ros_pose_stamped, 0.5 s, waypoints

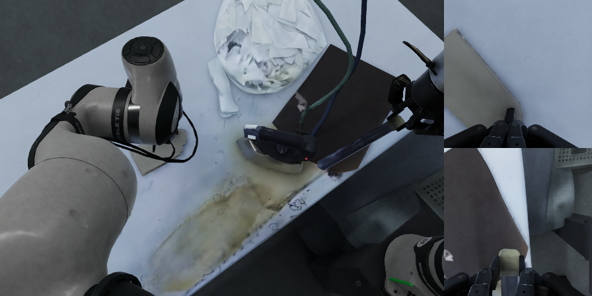R 284 -412 187, 0 0 -100, -100 9 0, 27. L 606 -21 22, 0 0 -100, 71 -71 0, 0. Camera 270 55 813, 27 -18 -95, -57 -82 0
right_pose: {position: {x: 0.2836, y: -0.4117, z: 0.1867}, orientation: {x: -0.675, y: 0.738, z: 0.003, w: 0.000}}
right_gripper: {position: 0.0270}
left_pose: {position: {x: 0.6064, y: -0.0212, z: 0.0222}, orientation: {x: -0.924, y: -0.383, z: 0.001, w: 0.002}}
left_gripper: {position: 0.0000}

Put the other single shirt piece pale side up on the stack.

right_pose: {position: {x: 0.3084, y: -0.3553, z: 0.1907}, orientation: {x: -0.675, y: 0.738, z: 0.001, w: 0.001}}
right_gripper: {position: 0.0003}
left_pose: {position: {x: 0.6051, y: -0.0057, z: 0.0723}, orientation: {x: -0.931, y: -0.366, z: 0.002, w: 0.001}}
left_gripper: {position: 0.0150}
